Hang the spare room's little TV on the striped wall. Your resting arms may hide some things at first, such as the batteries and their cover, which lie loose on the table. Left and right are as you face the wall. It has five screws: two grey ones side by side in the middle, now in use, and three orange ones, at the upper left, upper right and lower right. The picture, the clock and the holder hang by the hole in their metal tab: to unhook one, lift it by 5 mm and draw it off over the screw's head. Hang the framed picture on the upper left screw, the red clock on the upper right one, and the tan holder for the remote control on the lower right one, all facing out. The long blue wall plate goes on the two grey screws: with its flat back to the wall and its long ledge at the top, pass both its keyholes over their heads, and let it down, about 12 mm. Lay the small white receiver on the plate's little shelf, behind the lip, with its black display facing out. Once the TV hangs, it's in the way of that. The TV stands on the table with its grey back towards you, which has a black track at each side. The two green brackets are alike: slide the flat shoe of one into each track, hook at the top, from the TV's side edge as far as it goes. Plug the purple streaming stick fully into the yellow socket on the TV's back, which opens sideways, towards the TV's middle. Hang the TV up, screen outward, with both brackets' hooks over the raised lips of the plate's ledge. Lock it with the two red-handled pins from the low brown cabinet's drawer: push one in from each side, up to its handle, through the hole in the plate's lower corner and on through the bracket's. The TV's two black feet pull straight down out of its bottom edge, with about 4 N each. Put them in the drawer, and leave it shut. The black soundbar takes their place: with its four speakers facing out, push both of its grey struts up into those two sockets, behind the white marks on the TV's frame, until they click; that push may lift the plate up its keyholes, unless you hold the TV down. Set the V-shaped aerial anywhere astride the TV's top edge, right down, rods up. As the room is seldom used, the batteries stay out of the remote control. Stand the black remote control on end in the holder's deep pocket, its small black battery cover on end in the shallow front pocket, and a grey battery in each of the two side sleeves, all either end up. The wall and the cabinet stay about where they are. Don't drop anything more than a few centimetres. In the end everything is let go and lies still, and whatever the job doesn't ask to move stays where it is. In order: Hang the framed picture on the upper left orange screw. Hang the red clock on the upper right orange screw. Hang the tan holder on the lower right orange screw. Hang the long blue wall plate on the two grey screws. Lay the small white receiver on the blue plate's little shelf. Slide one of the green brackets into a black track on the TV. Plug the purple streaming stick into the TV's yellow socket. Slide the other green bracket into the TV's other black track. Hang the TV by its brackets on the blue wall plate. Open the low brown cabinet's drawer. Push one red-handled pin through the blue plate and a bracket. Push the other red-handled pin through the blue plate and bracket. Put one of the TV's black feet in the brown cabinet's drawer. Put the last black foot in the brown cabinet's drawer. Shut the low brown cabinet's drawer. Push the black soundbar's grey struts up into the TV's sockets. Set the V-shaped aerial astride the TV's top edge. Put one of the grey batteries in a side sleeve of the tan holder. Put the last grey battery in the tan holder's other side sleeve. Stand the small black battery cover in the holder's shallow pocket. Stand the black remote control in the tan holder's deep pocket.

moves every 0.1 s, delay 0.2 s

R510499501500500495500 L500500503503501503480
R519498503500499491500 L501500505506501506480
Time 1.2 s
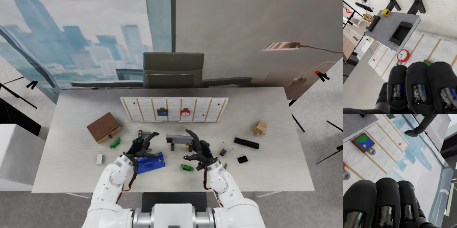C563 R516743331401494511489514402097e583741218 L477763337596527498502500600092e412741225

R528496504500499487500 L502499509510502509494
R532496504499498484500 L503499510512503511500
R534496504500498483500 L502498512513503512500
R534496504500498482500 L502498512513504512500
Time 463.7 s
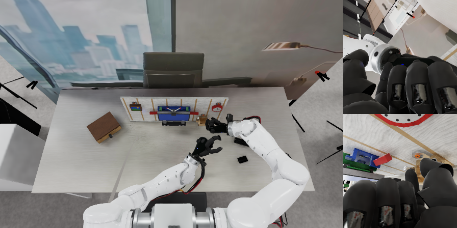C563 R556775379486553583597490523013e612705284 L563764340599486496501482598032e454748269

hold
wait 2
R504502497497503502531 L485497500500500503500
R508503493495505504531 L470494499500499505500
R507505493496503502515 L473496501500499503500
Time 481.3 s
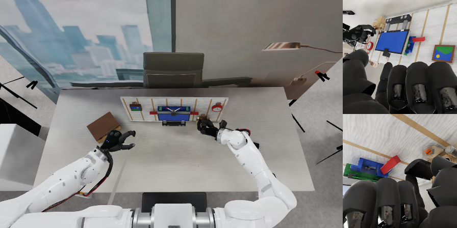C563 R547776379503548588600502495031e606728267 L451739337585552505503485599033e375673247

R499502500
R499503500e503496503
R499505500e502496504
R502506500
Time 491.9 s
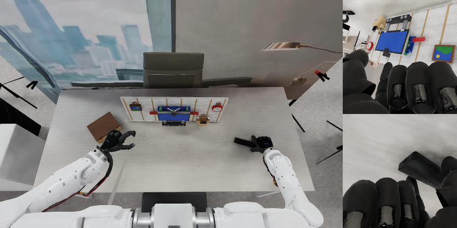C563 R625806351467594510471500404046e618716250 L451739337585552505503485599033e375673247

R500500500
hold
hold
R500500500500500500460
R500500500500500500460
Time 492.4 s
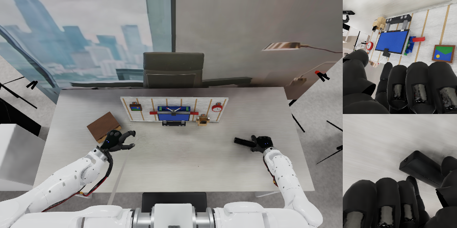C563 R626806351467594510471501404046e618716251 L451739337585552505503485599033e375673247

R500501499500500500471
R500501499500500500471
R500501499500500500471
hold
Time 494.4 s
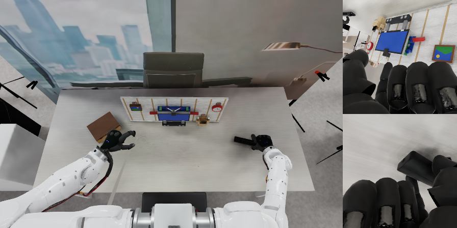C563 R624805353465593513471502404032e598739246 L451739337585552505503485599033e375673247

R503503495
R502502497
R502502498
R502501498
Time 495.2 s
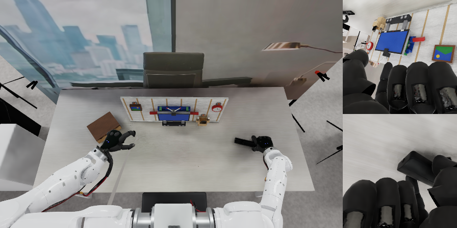C563 R626806351467594511471501404032e595741246 L451739337585552505503485599033e375673247

R500488499
R500476499
R494464503504497497490
R489460504505494494490
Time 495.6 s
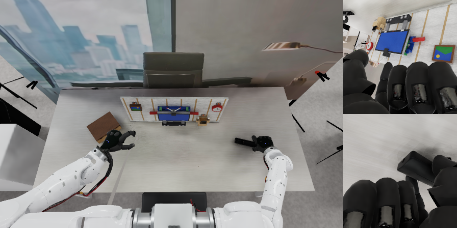C563 R626802351467594510471500404032e595741245 L451739337585552505503485599033e375673247

R481461504507491491490
R478462505509489488490
R476463505509489488490e508491481
R476462506509489488490e510490483
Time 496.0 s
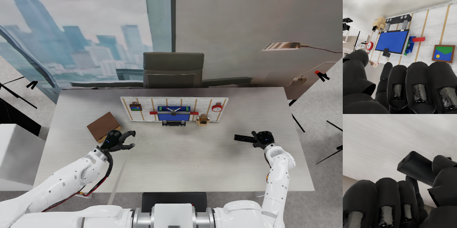C563 R620788353475596515481510402032e595740240 L451739337585552505503485599033e375673247

R475462506509488487490
R475462506509488487490
R474462506509488488490
R474462507509488488490
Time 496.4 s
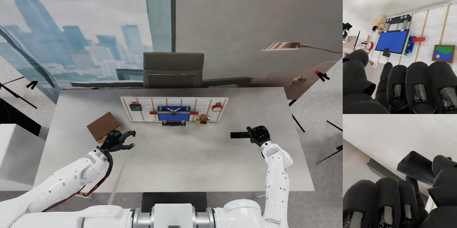C563 R611772356490596525499525403032e598737234 L451739337585552505503485599033e375673247

R474463507510488488490
R474463507510488488490
R474467506509488488490
R474470506509488487490
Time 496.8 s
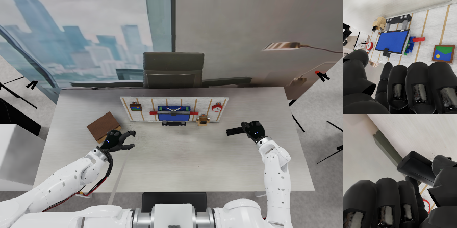C563 R600755359502592539523537410032e602734232 L451739337585552505503485599033e375673247

R474475506509489487490
R474477507509488488490
R473481507509488488490
R474483507509488488490
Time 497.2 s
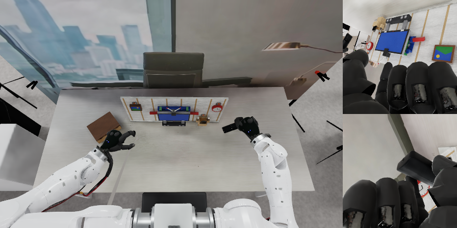C563 R592745361511586550541542419032e606730232 L451739337585552505503485599033e375673247

R473487506509488488490
R475489507509488488490
R474493507509488488490
R474496507509488488490
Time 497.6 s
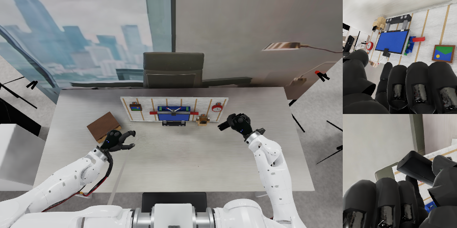C563 R581739365516575564563542435032e610726236 L451739337585552505503485599033e375673247

R474501507509488488490
R476503507509488488490
R476506507508489488490
R476506507509489488490
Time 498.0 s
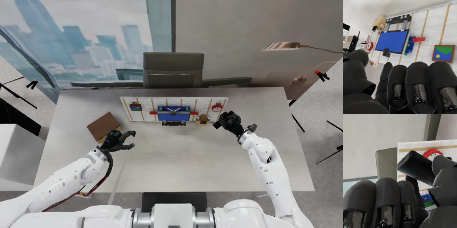C563 R571739367517562577580537453032e613723241 L451739337585552505503485599033e375673247

R475506507509488488490
R476507507508488488490
R476506508509489489490
R476506508509489489490
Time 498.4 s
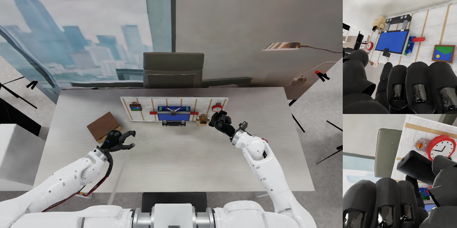C563 R562741370515550585591527468032e614722246 L451739337585552505503485599033e375673247

R476506507509489489490
R477505508509489489490
R480505511507491491490
R484504515505492493490
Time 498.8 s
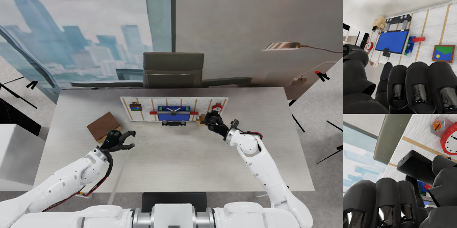C563 R552745373507534594599512488032e613724254 L451739337585552505503485599033e375673247

R490502516503495497490
R496500516
R498504514
R498507513e498498513
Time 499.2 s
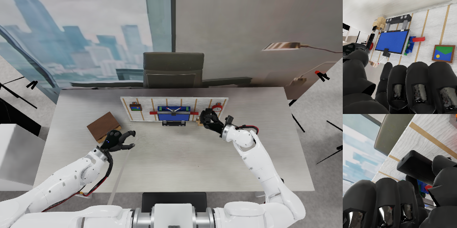C563 R548747379503530595600506495032e610726260 L451739337585552505503485599033e375673247

R498507510e500496511
R500507506
R500507503
R499509501
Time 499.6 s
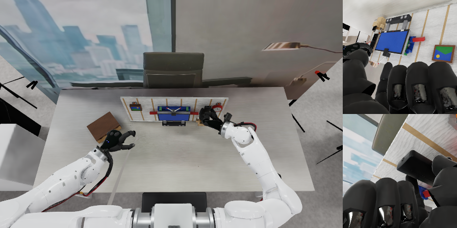C563 R548749383502530595600506496032e609726264 L451739337585552505503485599033e375673247

R499508501
R499507501e503496503
R499507501e504494504
R501505500
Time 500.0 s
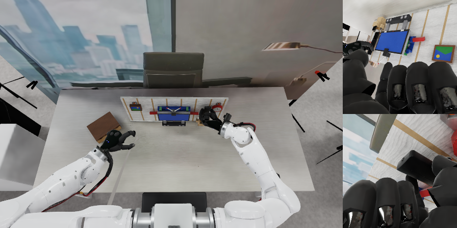C563 R547752384502530596600507496032e608727265 L451739337585552505503485599033e375673247

R501502500
hold
hold
hold
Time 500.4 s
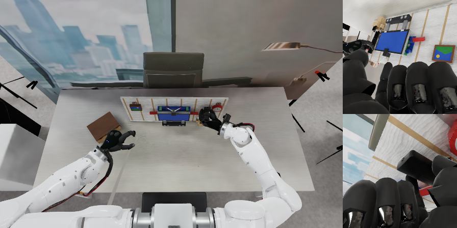C563 R548754384502530596600506496032e609725266 L451739337585552505503485599033e375673247

R499503500499499499490
R499506500498499498490
R499507500497499498490
R499507500497498499490
R499505501
R500503501
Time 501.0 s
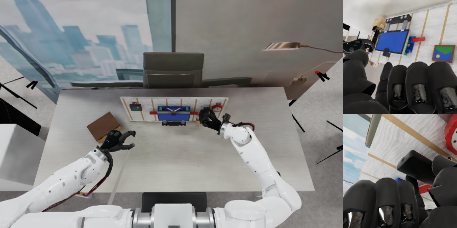C563 R547756384501533594600504497032e608725267 L451739337585552505503485599033e375673247

R499503500e503495503
R499505499e503495503
R500506500
R500506500
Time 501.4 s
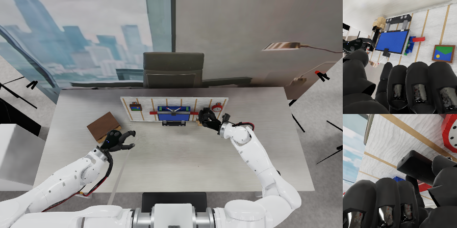C563 R547757384501533594600504498032e608725268 L451739337585552505503485599033e375673247

R500503500
hold
hold
hold
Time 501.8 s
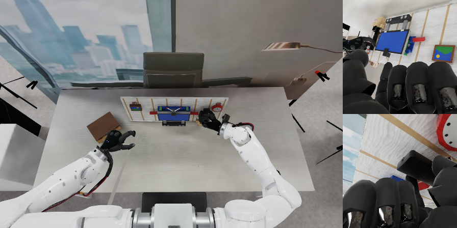C563 R547759384501533594600504498032e608725268 L451739337585552505503485599033e375673247

R500504500
R500507500501500502490
R500507500
R500508500
R500508500
R499507500
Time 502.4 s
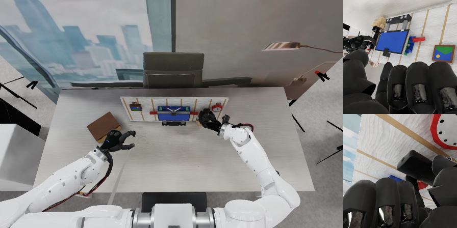C563 R548761384500532595600506498032e608726268 L451739337585552505503485599033e375673247

R500507500
R500508500500500501490e501498503
R500507499e501497503
R501507500
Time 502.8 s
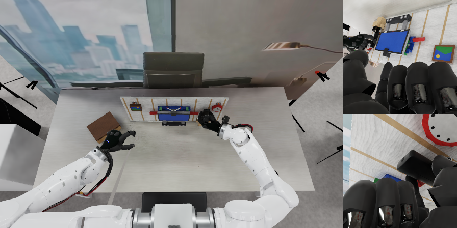C563 R548763384500532595600506498032e607726269 L451739337585552505503485599033e375673247

R501506501
R500506501
R500506500
R500506500500500501490
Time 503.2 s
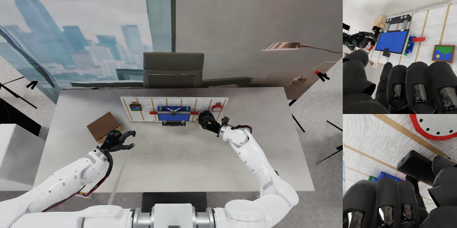C563 R548766384500532595600506498032e607726269 L451739337585552505503485599033e375673247

R500506500
R500508500
R500509500
R499507499e501497504
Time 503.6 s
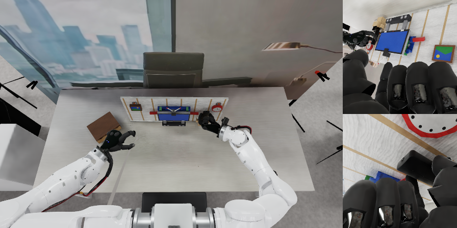C563 R548768385500532595600507498032e606727270 L451739337585552505503485599033e375673247

R499506499e501497504
R501506501500499500490
R502506501
R500507500
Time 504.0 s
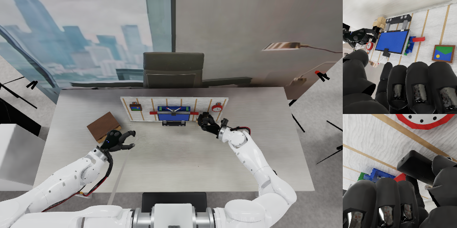C563 R548771385499532595600508498032e605727271 L451739337585552505503485599033e375673247

R499507500
R499506500500500501490
R499503500
hold
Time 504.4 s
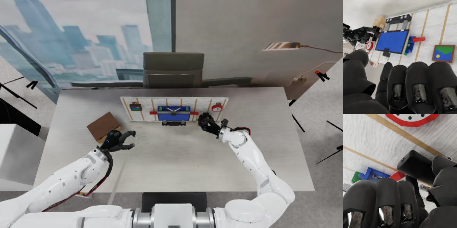C563 R548774385499532595600508498032e605727271 L451739337585552505503485599033e375673247

hold
hold
R500501499500500500514
R500501500500500500513
R500501500500500500510
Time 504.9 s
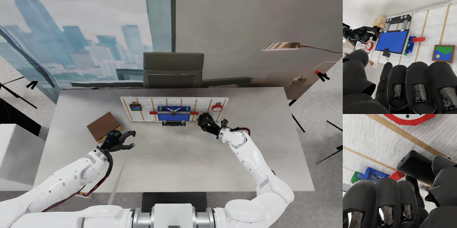C563 R548774385499532595600509498032e604728271 L451739337585552505503485599033e375673247

hold
hold
hold
hold
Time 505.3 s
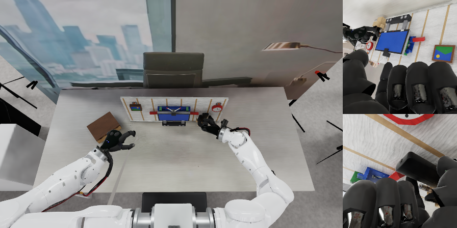C563 R548774385499532595600509498039e604728271 L451739337585552505503485599033e375673247

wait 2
R499500493
R497500488
R498500490
R499500491
R499499492
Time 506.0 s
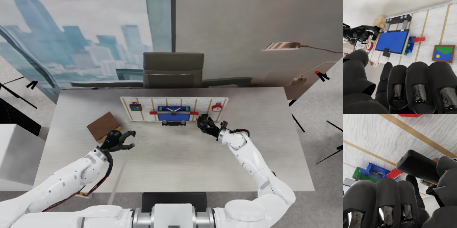C563 R547774382499532595600509499039e605728269 L451739337585552505503485599033e375673247

R499499492
R499499493
R500499493
R499499494e506493498
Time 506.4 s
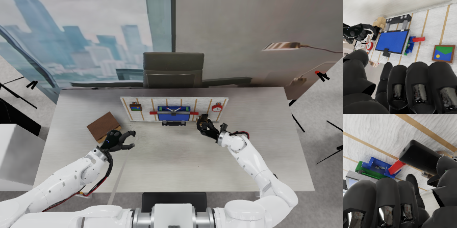C563 R547774379499532595600509499039e607727267 L451739337585552505503485599033e375673247

R500499495e506493499
R499498497
R500497500
R500498500
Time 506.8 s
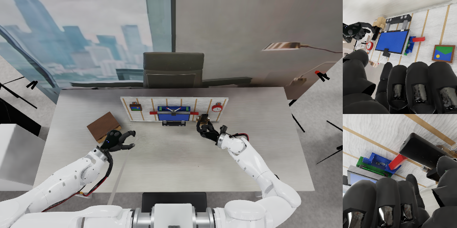C563 R546775376499532595600509498039e608725266 L451739337585552505503485599033e375673247

R500498501
R500498501
R500498500
hold
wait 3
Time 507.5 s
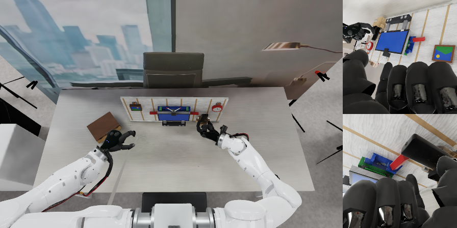C563 R546774376499532595600509498039e609725266 L451739337585552505503485599033e375673247

R500497498497501503505
R500495495494502506505
R501494492491503508500
R502493489489504510500
R502491488488504512500
R502492487488503512500
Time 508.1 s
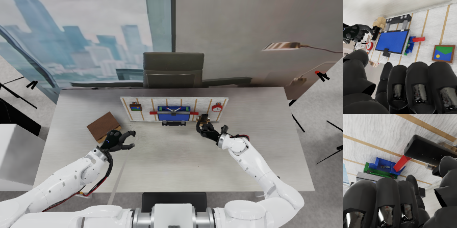C563 R546771374499543590597521491043e611723264 L451739337585552505503485599033e375673247

R502492487488503512500
R503492487487504512500
R502491487487504512500
R502491487488504512500
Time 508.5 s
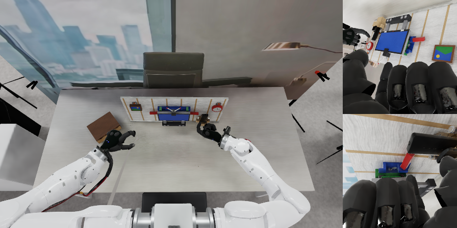C563 R547768369494557582592535482043e614721260 L451739337585552505503485599033e375673247

R502491487488504512500
R502492487487504512500
R502491487487504511500
R502491487488504511500
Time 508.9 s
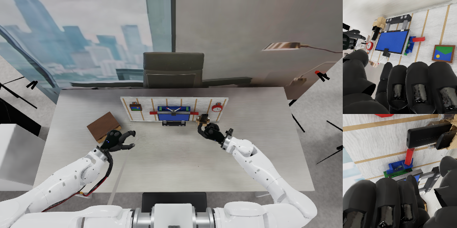C563 R547763364486571569581549466043e617717256 L451739337585552505503485599033e375673247

R503491487488504512500
R503492487487504512500
R503492488487503512500
R502492488488503512500
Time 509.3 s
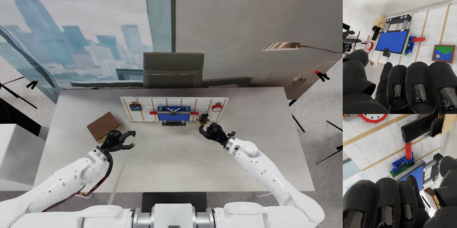C563 R548759359476579556568555451043e620712253 L451739337585552505503485599033e375673247

R502492487488504512500
R502492486487504512500
R502492487487504511500
R502492487488504511500e505487492
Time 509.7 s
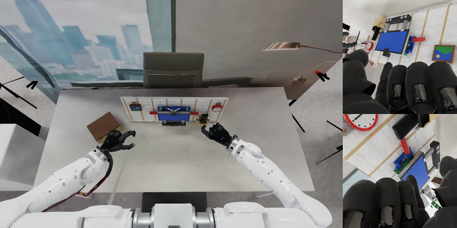C563 R549755354462582542553557437043e622707250 L451739337585552505503485599033e375673247

R501492487488503512500e505486492
R502493486487504512500
R502492486487504512500
R501492486487503512500
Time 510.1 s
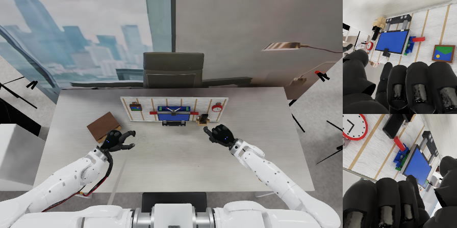C563 R549751350451581531540553425043e624702248 L451739337585552505503485599033e375673247

R502492487488503511500
R502492487488503511500
R501492487487503511500
R501493486487503511500
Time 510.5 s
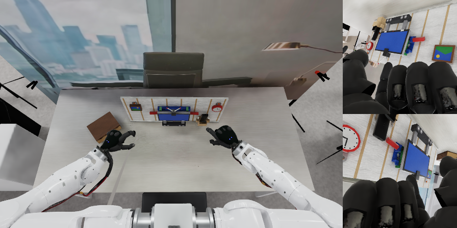C563 R550747345435574519524543413043e626690249 L451739337585552505503485599033e375673247

R501492486488503511500
R501494485487503511500
R501494486487503511500
R501493487488503511500
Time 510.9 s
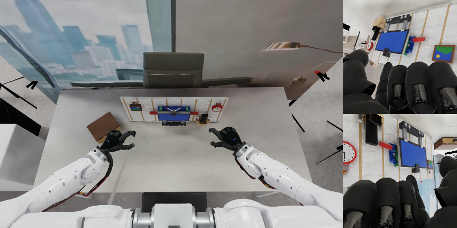C563 R551742340423563510511529405043e626677253 L451739337585552505503485599033e375673247

R501493490491502508500
R501494492493501506500
R500496496497501504500
hold
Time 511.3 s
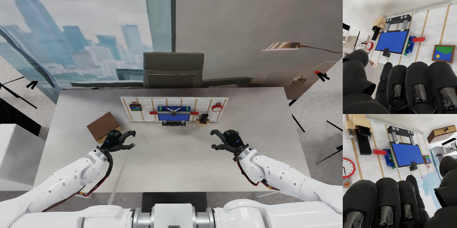C563 R551740336415553505504515401043e625668255 L451739337585552505503485599033e375673247

hold
hold
hold
hold
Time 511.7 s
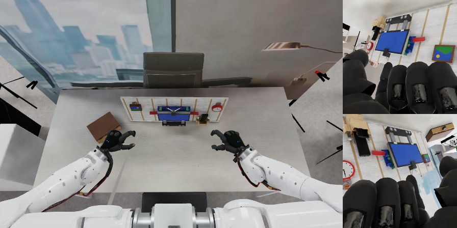C563 R551740336415552505503515401043e625667256 L451739337585552505503485599033e375673247

hold
hold
hold
hold
